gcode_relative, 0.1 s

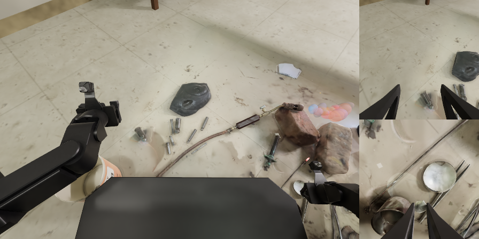R 274 -457 83, 9 0 -100, -2 -100 0, 17. L 520 269 329, 86 7 -50, 9 -100 1, 58. Base. Camera 219 27 765, 49 1 -87, 1 -100 -1

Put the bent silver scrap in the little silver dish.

T1 G91 G1 X-0.2 Y-0.3 Z0.1 A0.0 B0.0 C0.0 S10.5
T2 G91 G1 X0.0 Y0.0 Z0.0 A0.0 B0.0 C0.0 S59.4
M100 (base) 3.2 -3.7 0.0
